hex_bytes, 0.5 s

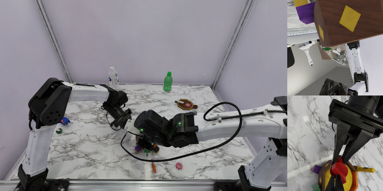R -15 487 341, -48 68 55, 36 -42 83, 0. L -35 525 380, 73 32 -61, 68 -26 68, 13. Camera 659, 1 64 77, 100 -1 0

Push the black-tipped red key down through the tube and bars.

8007F8805800800800FFF8068087FE800800800FFF
